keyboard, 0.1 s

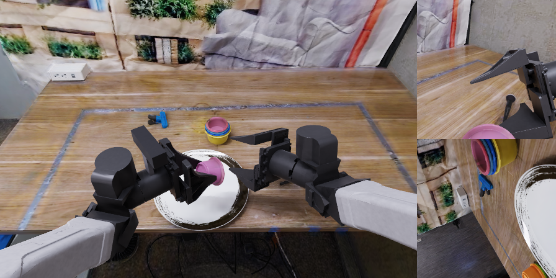R 51 459 393, -61 36 70, -2 88 -47, 74. L -16 463 347, 83 6 56, 56 -11 -82, 49. Camera 626, -1 72 70, 100 2 0

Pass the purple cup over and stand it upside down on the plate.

R> d1 r4 s11 k1 q1 L> a2 f4 w3 k3 q2 j2 x8
